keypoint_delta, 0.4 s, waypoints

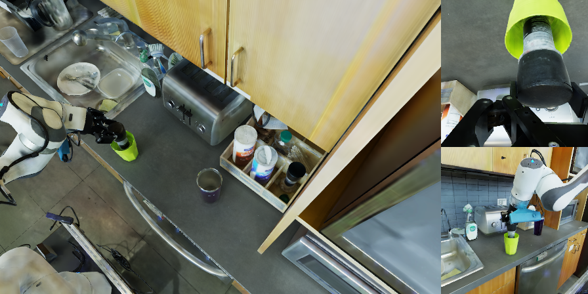R -353 871 516, 53 80 27, -50 3 87, 58. Camera 1181, 1 89 46, 100 -1 0

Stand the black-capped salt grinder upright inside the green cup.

R499506496477502541517498471
